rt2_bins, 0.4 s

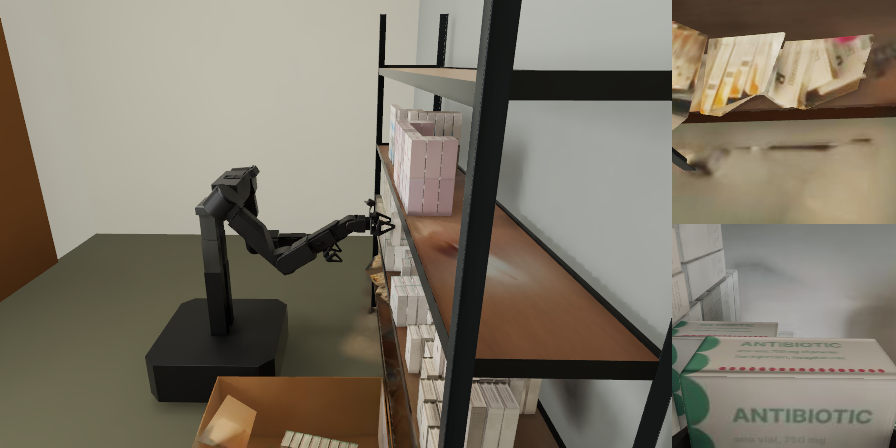R 818 -209 227, 100 2 0, 2 -100 0, 76. L 599 277 -138, 83 11 -55, 4 -99 -13, 99. Base. Camera 621 -1938 854, -2 94 -34, 100 2 0

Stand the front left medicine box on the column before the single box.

0 128 143 127 128 126 128 74 128 128 128 128 128 128 2 128 128 128
